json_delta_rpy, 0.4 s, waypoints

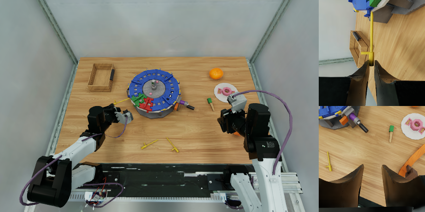R 218 -251 217, 77 33 -54, 40 -92 1, 36. L 340 257 109, 87 -30 -38, -45 -21 -87, 9. Camera -142 -3 941, 50 2 -86, 2 -100 -2

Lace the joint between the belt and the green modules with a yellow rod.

{"right": {"position": {"x": 0.1, "y": 0.2, "z": 0.2}, "rotation": {"roll": 0.1, "pitch": 0.0, "yaw": 0.1}}, "left": {"position": {"x": 2.7, "y": -3.9, "z": 1.8}, "rotation": {"roll": -0.1, "pitch": -0.2, "yaw": 0.3}, "grip": 0.00}}
